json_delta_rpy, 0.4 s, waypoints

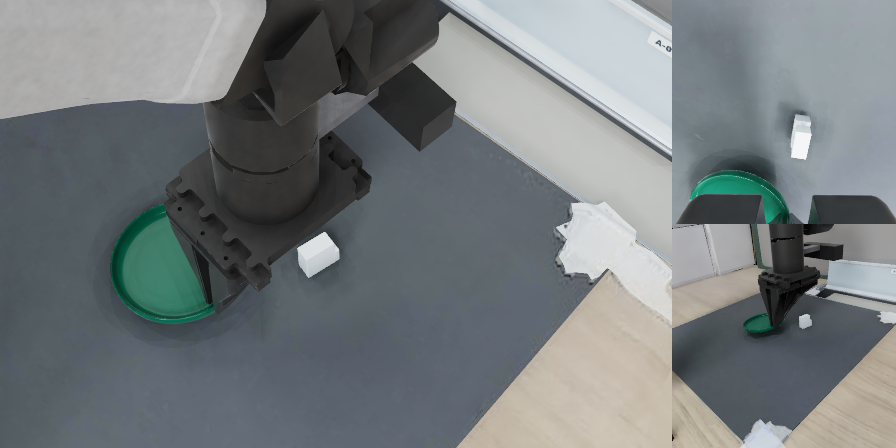R 265 -29 37, -2 1 -100, -9 -100 -1, 5. Camera 116 -268 661, 33 31 -89, 68 -73 0

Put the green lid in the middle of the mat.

{"arm": {"position": {"x": -7.0, "y": 3.9, "z": -11.4}, "rotation": {"roll": 0.2, "pitch": 0.1, "yaw": -0.6}, "grip": 0.00}}
